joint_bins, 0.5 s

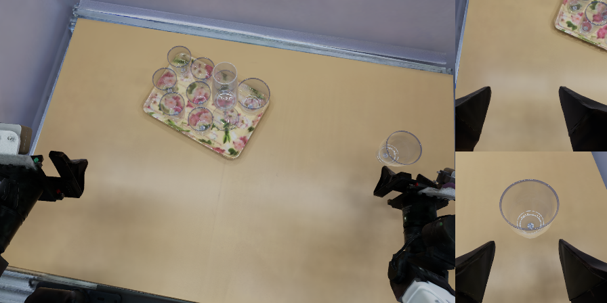R joints -16 88 31 43 -10 -2, 410 -389 105, 96 -9 -28, -10 -100 -1, 75. L joints 3 51 47 -26 -1 0, 299 327 208, 85 8 -52, 9 -100 0, 82. Camera 234 -11 757, 24 4 -97, 16 -99 0

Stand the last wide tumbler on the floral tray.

128 128 129 127 129 127 230 128 128 128 128 128 128 254
